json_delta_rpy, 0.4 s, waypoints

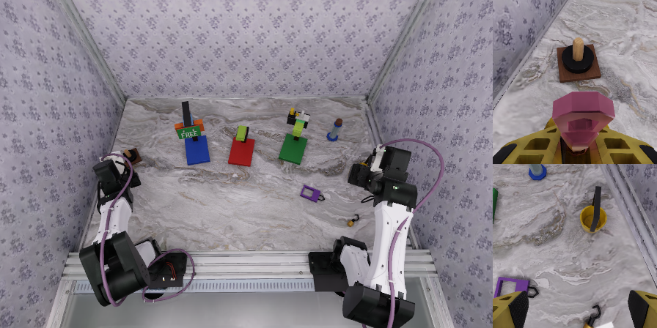R 218 -377 209, 58 -19 -79, -32 -95 0, 71. L 295 434 109, 74 28 -61, 36 -93 1, 16. Camera -169 -1 957, 50 0 -86, 0 -100 -1

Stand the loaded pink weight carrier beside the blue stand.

{"right": {"position": {"x": 0.0, "y": 0.0, "z": -0.1}, "rotation": {"roll": 0.0, "pitch": 0.1, "yaw": 0.0}}, "left": {"position": {"x": -83.6, "y": -136.3, "z": -13.3}, "rotation": {"roll": -4.8, "pitch": 5.9, "yaw": 5.7}, "grip": 0.00}}
